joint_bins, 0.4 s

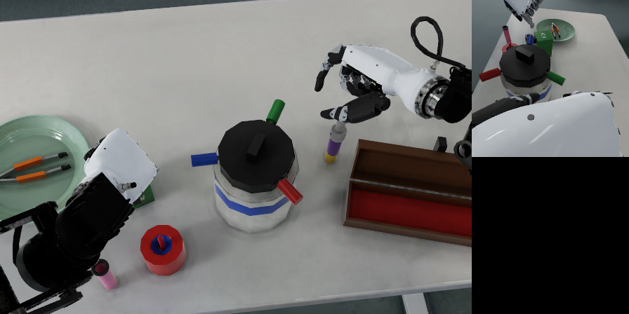R joints 57 -27 31 67 -77 12 -11, 531 -95 187, 0 83 -56, 100 5 8, 35, tips -27 115 187, -32 172 207, -38 125 157, -59 130 148, -79 136 140. L joints -61 38 -11 -100 122 -36 23, 437 201 129, 10 29 -95, 81 -58 -10, 44, tips 9 109 196, 11 186 203, 23 127 151, 45 133 145, 66 138 140. Camera 82 64 888, 47 -4 -88, -8 -100 0

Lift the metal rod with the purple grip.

116 124 138 128 139 122 122 110 128 128 128 128 128 128 128 128 128 128 128 128 128 128 128 128 128 128 128 128 128 128 136 128 128 128 128 128 128 128 128 128 128 128 128 128 128 128
